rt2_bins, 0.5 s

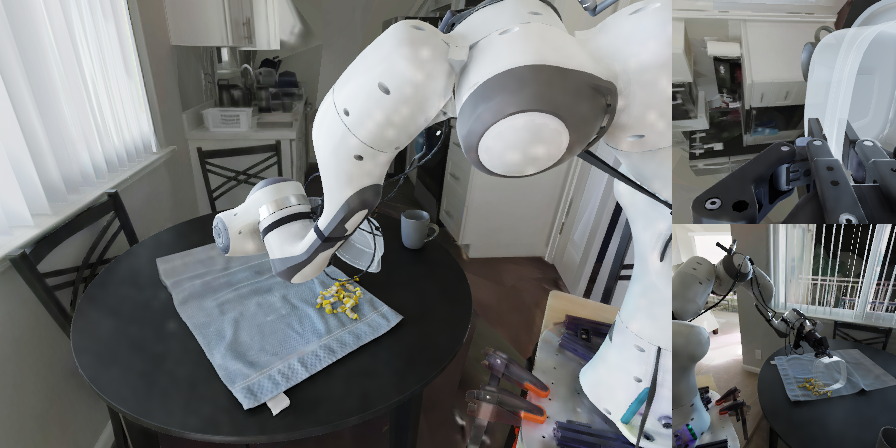R 589 -83 208, -15 -96 -23, 4 22 -97, 15. Camera 170 598 567, 50 -76 -42, -83 -55 0

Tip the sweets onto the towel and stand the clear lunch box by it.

0 115 59 120 217 112 103 255
